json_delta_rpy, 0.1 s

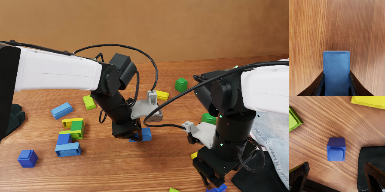R 192 -202 77, -6 -2 -100, 54 -84 -2, 69. L 352 -27 40, 4 -38 -92, -100 -6 -2, 30. Camera -56 -36 543, 75 -3 -66, -6 -100 -3

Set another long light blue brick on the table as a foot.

{"right": {"grip": 0.75}, "left": {"position": {"x": 1.2, "y": -0.1, "z": -4.7}, "rotation": {"roll": 0.1, "pitch": -0.2, "yaw": 0.1}, "grip": 0.21}}
